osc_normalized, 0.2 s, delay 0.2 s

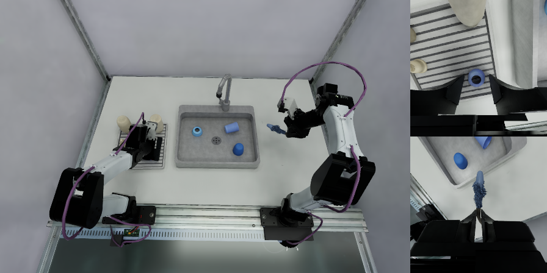R 287 -311 183, 25 49 -84, 88 -47 -1, 11. L 269 254 33, 60 -11 -79, -18 -98 0, 64. Camera -169 15 931, 50 0 -86, 1 -100 1

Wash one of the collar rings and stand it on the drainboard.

[0.000, 0.000, 0.000, 0.000, 0.000, 0.000, 1.00, -0.077, 0.016, 0.063, 0.013, 0.069, 0.020, -0.42]
